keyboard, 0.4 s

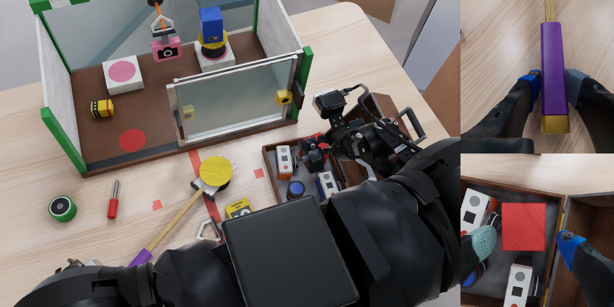R 175 711 405, -20 87 46, 92 0 40, 60. L -183 763 170, 52 54 66, 79 0 -61, 20. Camera 787, 0 88 48, 100 0 0

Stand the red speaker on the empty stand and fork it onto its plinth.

R> a1 f12 w3 L> x13
